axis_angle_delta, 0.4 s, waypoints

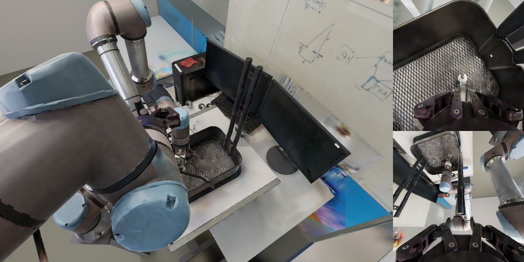R 313 -197 590, -27 85 -46, -95 -30 0, 55. L 368 -52 54, 1 -12 -99, -100 0 -1, 14. Camera 438 -502 941, -1 58 -81, 100 2 0

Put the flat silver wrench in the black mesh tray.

right position: 0.0 0.0 0.1; rotation: 0.38 0.66 0.64 0.2; gripper: 5.5
left gripper: 2.9
